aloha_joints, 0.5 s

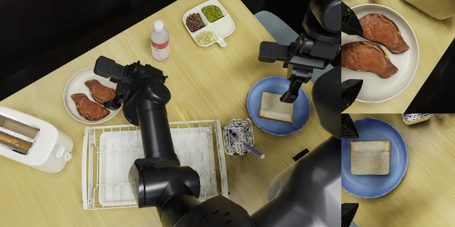R joints -28 -61 55 -120 -91 78 -38, 230 -260 121, 0 0 -100, 71 -71 0, 105. L joints -29 4 -31 -55 65 7 65, 543 209 55, 41 42 -81, 72 -69 0, 78. Camera 107 256 1056, 25 -17 -95, -56 -83 0
[-0.499, 0.076, -0.537, -0.958, 1.136, 0.116, 1.131, 0.74, -0.496, -1.067, 0.966, -2.093, -1.586, 1.363, -0.656, 1.00]

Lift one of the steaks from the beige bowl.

[-0.668, 0.016, -0.641, -0.555, 1.224, -0.003, 0.936, 0.75, -0.496, -1.067, 0.966, -2.093, -1.586, 1.364, -0.656, 1.00]
